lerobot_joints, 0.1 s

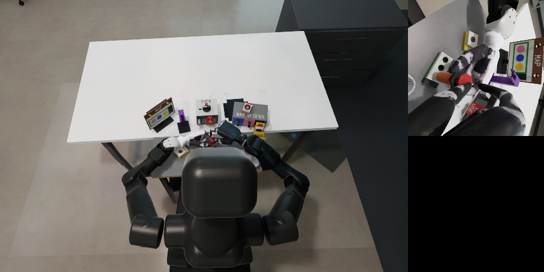R joints -39 -34 37 -13 -25 -5 13, 431 -10 167, 16 70 -70, 49 56 67, 9, tips 1 98 166, 0 131 176, -12 94 122, -29 102 125, -46 106 121. L joints -45 26 -52 24 -45 -5 -29, 423 -14 116, -58 -82 -1, 82 -58 2, 22, tips -2 107 157, -2 156 162, 11 110 106, 31 106 108, 49 108 108. Camera -92 20 1174, 46 0 -89, -2 -100 -1
{"right_j1.pos": -39.3, "right_j2.pos": -34.2, "right_j3.pos": 37.0, "right_j4.pos": -12.5, "right_j5.pos": -24.6, "right_j6.pos": -4.9, "right_j7.pos": 12.9, "right_grip.pos": 10, "right_thumb_x.pos": 0.7, "right_thumb_y.pos": 97.9, "right_thumb_z.pos": 165.8, "right_index_x.pos": 0.1, "right_index_y.pos": 131.3, "right_index_z.pos": 175.6, "right_middle_x.pos": -12.2, "right_middle_y.pos": 94.0, "right_middle_z.pos": 122.2, "right_ring_x.pos": -29.0, "right_ring_y.pos": 101.9, "right_ring_z.pos": 125.0, "right_little_x.pos": -45.5, "right_little_y.pos": 105.6, "right_little_z.pos": 120.7, "left_j1.pos": -44.6, "left_j2.pos": 26.0, "left_j3.pos": -51.5, "left_j4.pos": 23.5, "left_j5.pos": -44.9, "left_j6.pos": -5.4, "left_j7.pos": -29.3, "left_grip.pos": 24, "left_thumb_x.pos": -2.2, "left_thumb_y.pos": 107.4, "left_thumb_z.pos": 157.1, "left_index_x.pos": -2.5, "left_index_y.pos": 155.6, "left_index_z.pos": 161.5, "left_middle_x.pos": 11.3, "left_middle_y.pos": 109.8, "left_middle_z.pos": 106.2, "left_ring_x.pos": 30.7, "left_ring_y.pos": 106.0, "left_ring_z.pos": 108.0, "left_little_x.pos": 49.2, "left_little_y.pos": 108.3, "left_little_z.pos": 107.8}

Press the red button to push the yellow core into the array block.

{"right_j1.pos": -41.4, "right_j2.pos": -38.7, "right_j3.pos": 33.2, "right_j4.pos": -15.8, "right_j5.pos": -19.3, "right_j6.pos": -4.7, "right_j7.pos": 15.5, "right_grip.pos": 6, "right_thumb_x.pos": 0.7, "right_thumb_y.pos": 97.7, "right_thumb_z.pos": 165.9, "right_index_x.pos": 0.1, "right_index_y.pos": 131.4, "right_index_z.pos": 175.7, "right_middle_x.pos": -12.2, "right_middle_y.pos": 94.0, "right_middle_z.pos": 122.1, "right_ring_x.pos": -29.0, "right_ring_y.pos": 101.9, "right_ring_z.pos": 124.9, "right_little_x.pos": -45.5, "right_little_y.pos": 105.6, "right_little_z.pos": 120.7, "left_j1.pos": -44.6, "left_j2.pos": 26.0, "left_j3.pos": -51.5, "left_j4.pos": 23.5, "left_j5.pos": -44.9, "left_j6.pos": -5.4, "left_j7.pos": -29.3, "left_grip.pos": 0, "left_thumb_x.pos": -2.3, "left_thumb_y.pos": 106.8, "left_thumb_z.pos": 157.2, "left_index_x.pos": -2.4, "left_index_y.pos": 155.0, "left_index_z.pos": 161.5, "left_middle_x.pos": 11.3, "left_middle_y.pos": 109.8, "left_middle_z.pos": 106.1, "left_ring_x.pos": 30.7, "left_ring_y.pos": 106.0, "left_ring_z.pos": 108.0, "left_little_x.pos": 49.2, "left_little_y.pos": 108.3, "left_little_z.pos": 107.8}
